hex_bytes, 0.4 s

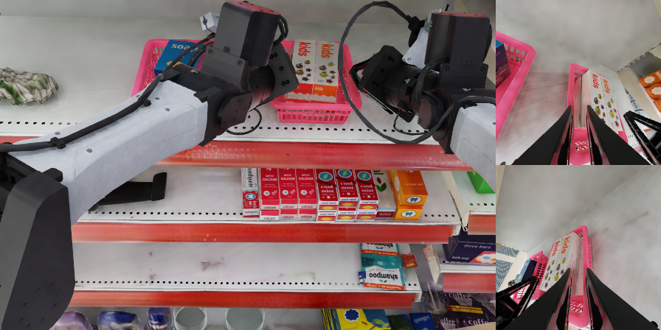R 179 430 603, -37 39 84, 77 64 4, 22. L 42 427 604, 31 43 85, 85 -53 -4, 21. Camera 956, 1 72 69, 100 -2 0

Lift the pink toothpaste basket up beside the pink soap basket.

7188355E37916D48AEC686EE7A26068816D376CC68
